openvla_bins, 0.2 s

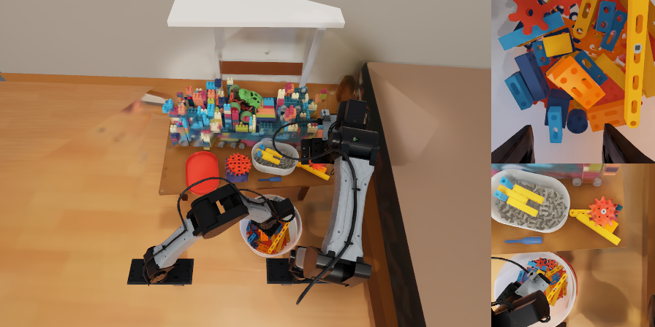R 218 -30 740, -1 3 100, 100 -2 1, 98. L 80 257 1062, 4 39 92, 77 58 -28, 44. Camera 1233, 0 -50 -86

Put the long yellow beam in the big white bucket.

128 128 128 128 128 128 255 129 109 95 129 129 128 116
